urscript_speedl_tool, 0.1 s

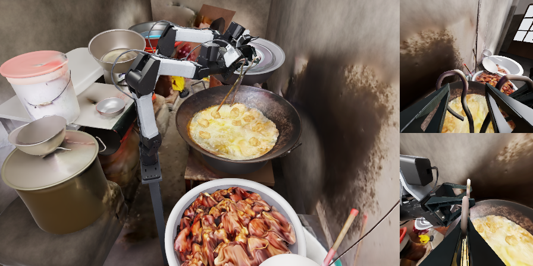R 169 511 1108, 79 20 58, 46 43 -78, 6. L 238 505 1139, 53 17 -83, -84 -5 -55, 62. Camera 948, 0 63 78, 100 0 0

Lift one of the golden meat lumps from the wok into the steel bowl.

speedl(in_tool([0.001, 0.003, 0.003, 0.00, 0.01, 0.05]), a=5) # right
rq_move(255) # right
speedl(in_tool([0.005, -0.001, 0.002, -0.02, -0.01, 0.05]), a=5) # left
rq_move(88) # left
